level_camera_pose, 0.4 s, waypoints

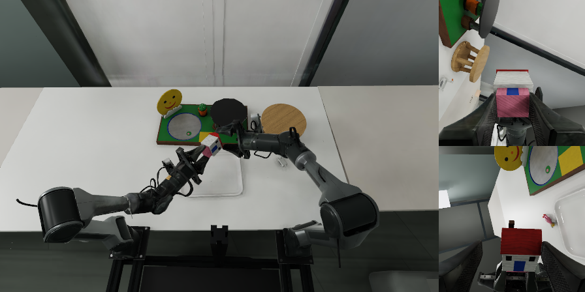R 15 655 426, -87 38 33, 31 92 -25, 73. L -53 679 384, 63 2 78, -30 -91 27, 38. Camera 907, 0 86 52, 100 0 0
R504664356413538533531592475073 L487670346563502578470409527038

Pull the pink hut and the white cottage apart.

R501666357413538532530592474073 L488668345565499576469409525025
